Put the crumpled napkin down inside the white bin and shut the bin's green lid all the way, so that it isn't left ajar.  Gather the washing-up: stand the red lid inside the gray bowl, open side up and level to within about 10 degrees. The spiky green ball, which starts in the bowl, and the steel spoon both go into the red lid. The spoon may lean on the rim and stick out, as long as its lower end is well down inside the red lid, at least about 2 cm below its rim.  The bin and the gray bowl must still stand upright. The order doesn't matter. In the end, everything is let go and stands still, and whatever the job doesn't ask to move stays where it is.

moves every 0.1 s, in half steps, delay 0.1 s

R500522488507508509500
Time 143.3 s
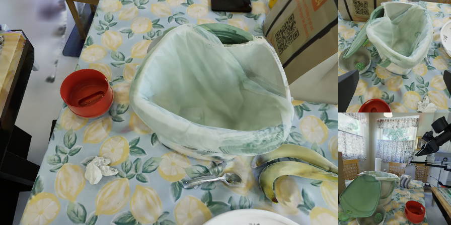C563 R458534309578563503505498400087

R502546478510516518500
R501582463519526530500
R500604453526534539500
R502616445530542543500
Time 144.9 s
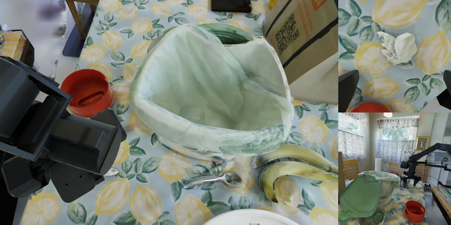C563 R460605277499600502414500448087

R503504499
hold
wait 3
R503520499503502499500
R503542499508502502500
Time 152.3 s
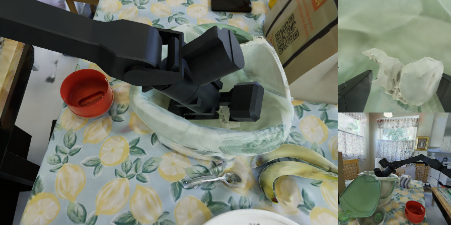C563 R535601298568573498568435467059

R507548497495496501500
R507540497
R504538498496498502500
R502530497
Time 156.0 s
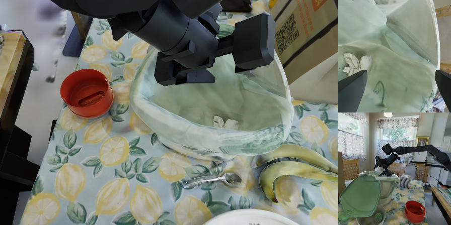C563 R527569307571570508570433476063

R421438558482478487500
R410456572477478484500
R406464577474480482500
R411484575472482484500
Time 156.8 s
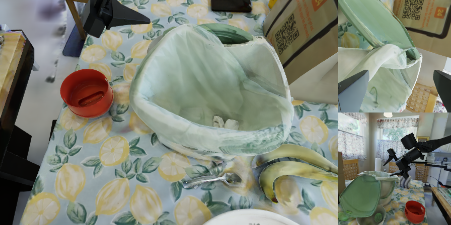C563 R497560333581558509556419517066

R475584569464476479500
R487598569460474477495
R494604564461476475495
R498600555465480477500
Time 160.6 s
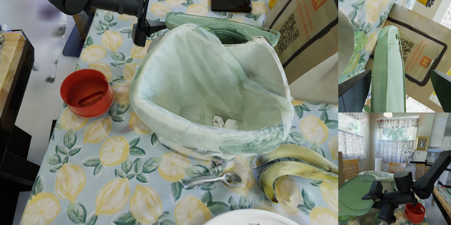C563 R508585368594531514526409531061

R502392508586520504495
R499384495590522505495
R490384473594526507495
R487386455594528510500
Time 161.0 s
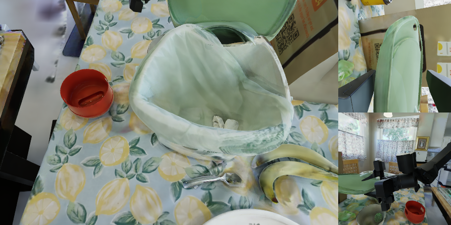C563 R508563368596525516529409469056

R482402433594530510495
R476412418593530509500
R474436408594532507500
R473450405595532505500
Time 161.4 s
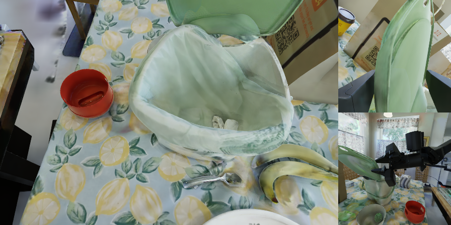C563 R504546353597522509519451415050

R473474405594532502500
R473488405594532502500
R472508402595532501500
R472520398594530498500
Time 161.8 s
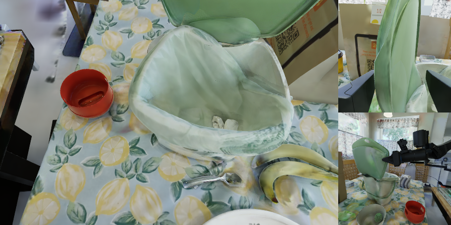C563 R499543336598520500499506400050

R472540402594528495500
R475556406592528494500
R478570424579524493505
R483570439565520492505
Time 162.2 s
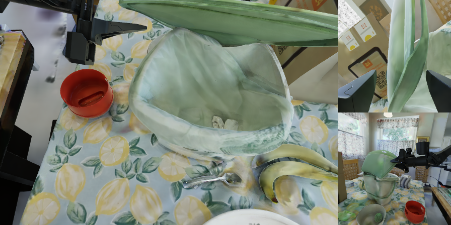C563 R493554314598520490479570431052

R487566460548512494500
R493558473541508494500
R496542484528506496500
R495530488520504498500
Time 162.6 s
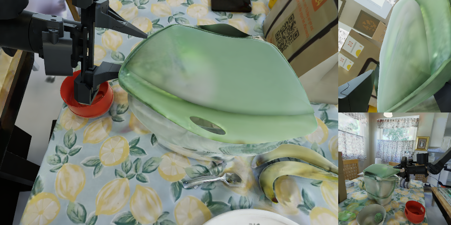C563 R492565308598519489478587456055

R498512496508502498500
R500504500
hold
hold
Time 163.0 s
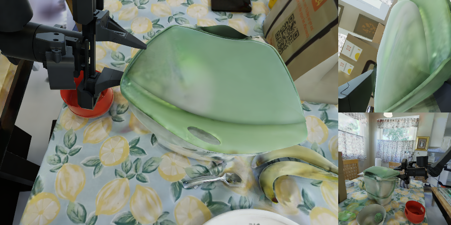C563 R491567307598518488478589460055

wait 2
R488502505
R477506507
R470510508
R468510507
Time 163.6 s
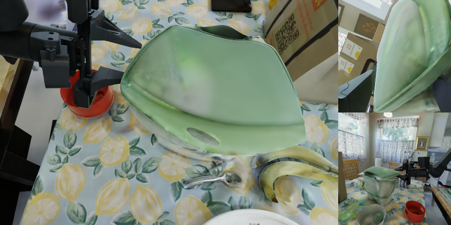C563 R489568308598518488479589459055

R463508511
R457508514499500502500
R455516529486494508500
R455524541473490514500
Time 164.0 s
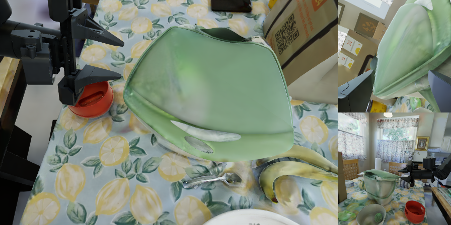C563 R480570312598519489478587457055

R469540563450478529500
R484552574434472540500
R504558584427462548500
R517558585426460549500
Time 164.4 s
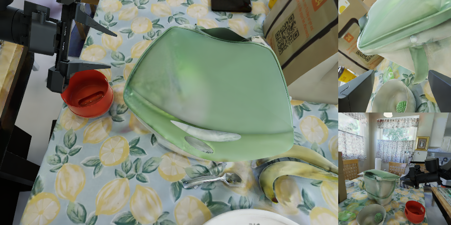C563 R476579326592540495472555421055

R526558585430456551500
R531560586432452552500
R536558580437450555494
R542558578440450558494
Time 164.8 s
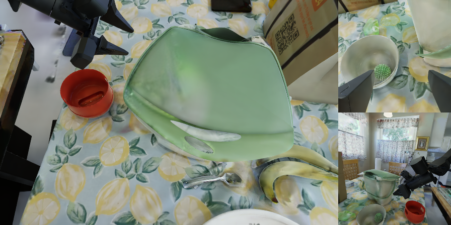C563 R482590343572570497492504400051

R541550568451452555500
R537546555459454553500
R533534543470460543500
R529528533477466535500
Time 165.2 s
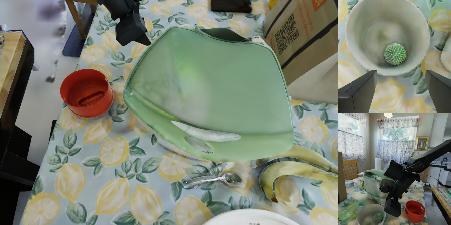C563 R490600355544589492528478407049

R522522522485476526500
R514516515490482520500
R505510508496490511500
hold
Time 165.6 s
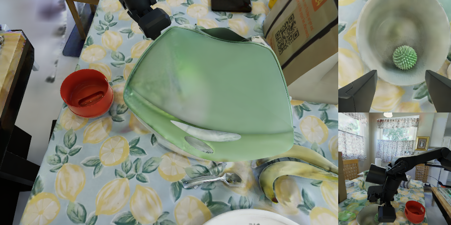C563 R493603358532594490543476413049

hold
hold
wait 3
R511522497498504499500
R521544492497508498500
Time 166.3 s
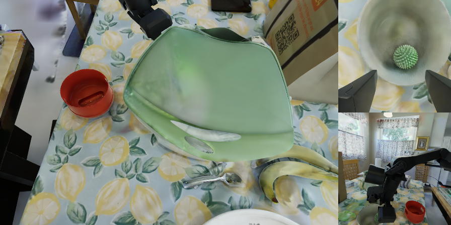C563 R494604358532594490543476413049

R524560487500508500500
R523562485503506502500
R518552485505506503500
R514542488507504504500
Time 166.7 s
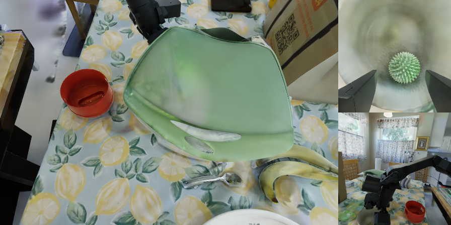C563 R498616355530595489538477410049

R512534488507502504500
R510532487507502504500
R506526490507502504500
R505524491507502504500
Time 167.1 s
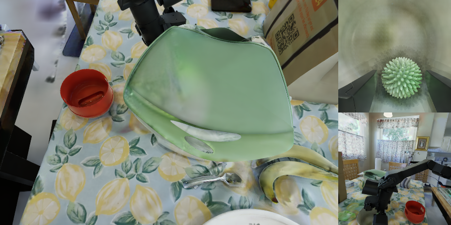C563 R500622352528596493537483409049

R502516497503500502481
R500506500502500501481
R497504501499500502494
hold
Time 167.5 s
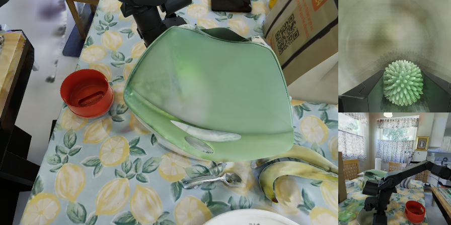C563 R500624352527596495537485408034

hold
hold
R498502499500500500506
hold
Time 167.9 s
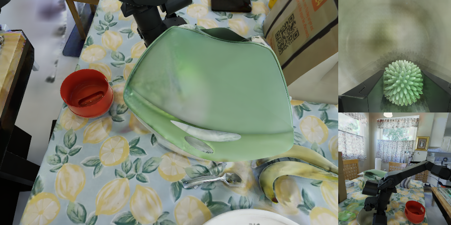C563 R500624352527596495537485408034

hold
hold
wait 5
R500490504497500498500
R496480511491498495500
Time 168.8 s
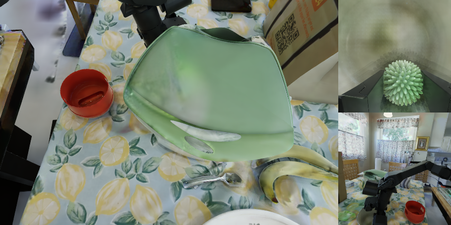C563 R500624352527596494537484408034

R496468514489498491500
R498462515490498489500
R495450516488498486500
R494442515485498486500
